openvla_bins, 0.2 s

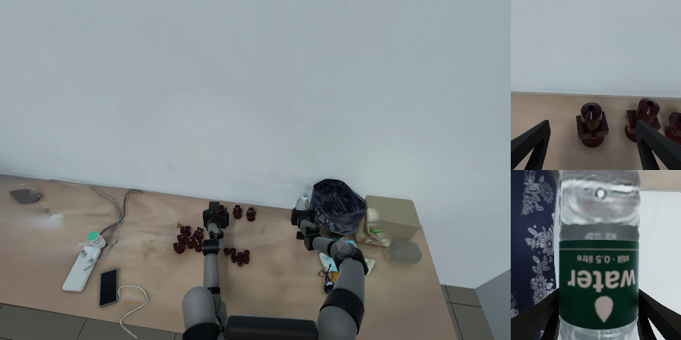R 225 195 1332, 6 -38 92, -100 -7 4, 57. L -175 194 1298, 8 -46 89, 100 8 -5, 71. Camera 1240, 1 -67 -74

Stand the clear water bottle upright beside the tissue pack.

128 125 124 128 128 128 44 128 128 128 128 128 128 205
